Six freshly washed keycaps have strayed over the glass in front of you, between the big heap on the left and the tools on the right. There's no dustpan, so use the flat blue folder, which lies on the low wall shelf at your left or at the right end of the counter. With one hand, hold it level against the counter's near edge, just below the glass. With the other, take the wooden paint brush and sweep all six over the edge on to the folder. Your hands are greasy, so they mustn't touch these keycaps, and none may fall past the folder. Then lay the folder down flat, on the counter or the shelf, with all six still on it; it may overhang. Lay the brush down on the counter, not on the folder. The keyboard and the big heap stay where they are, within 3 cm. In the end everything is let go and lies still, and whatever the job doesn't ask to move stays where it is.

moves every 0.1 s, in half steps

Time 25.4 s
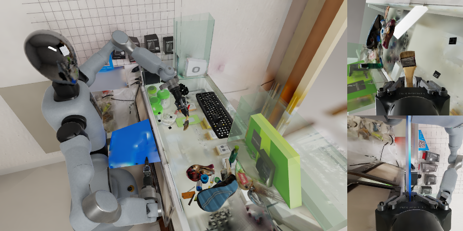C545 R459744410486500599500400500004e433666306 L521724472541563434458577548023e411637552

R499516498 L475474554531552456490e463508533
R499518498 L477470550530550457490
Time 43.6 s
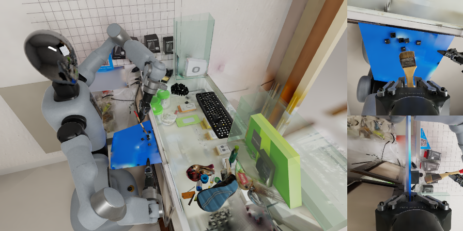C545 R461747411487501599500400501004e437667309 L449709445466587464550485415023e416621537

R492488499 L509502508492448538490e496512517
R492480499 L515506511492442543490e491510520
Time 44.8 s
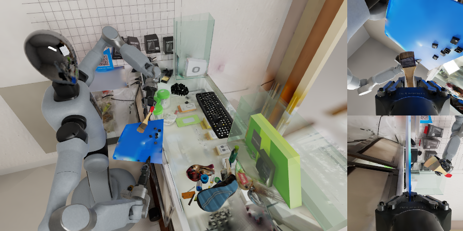C545 R465741410517501598499400501004e409670298 L460708449496542409576560524023e393635562

R498496504501524502496 L500508510490442547490
R498500504501522502496 L505508509490442547490
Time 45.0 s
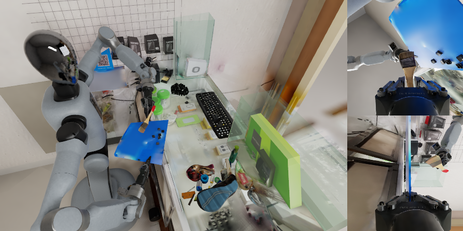C545 R466741410527501596499400501004e404671297 L462708451510539408557573537023e386637566

R499496506501522502496 L506510511490442544490
R499500506500522503496 L507510512490444544490
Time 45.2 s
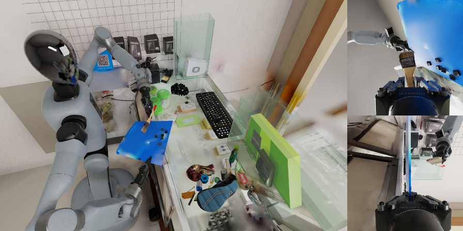C545 R467741410535501594499400501004e400672296 L465709453525538411535582545023e379638569

R499498506501524502496 L510512512490442544490
R499500506501524502496 L517514517488444546490
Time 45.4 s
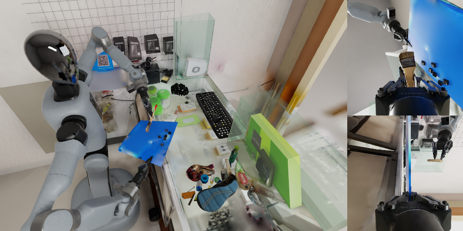C545 R469741409544501590499400501004e396672296 L468710455538540416509588546023e374639570

R498500507501522502496 L517516517483448548490
R501500507501522502496 L529522526478452552490
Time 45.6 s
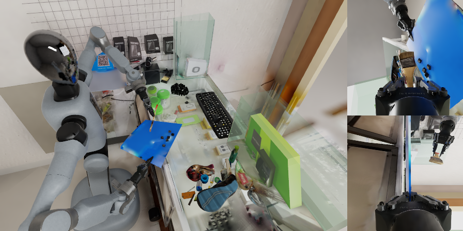C545 R470741409552501585500400501004e395673296 L471712458546542421484591539023e372639570

R504498507501522502496 L534526532474456553490
R503498510503522500496 L554534546474456553490e518510500
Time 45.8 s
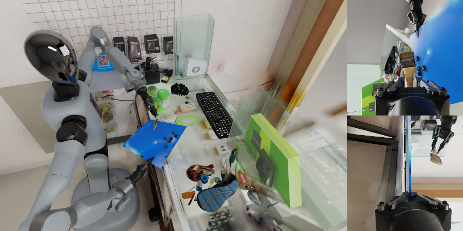C545 R471741409558501581500400502004e395673296 L474713460549542424466590528023e373638570

R503496510503522500496 L564544556474456553490e527510498
R502494512503520500496 L574542561472454551490
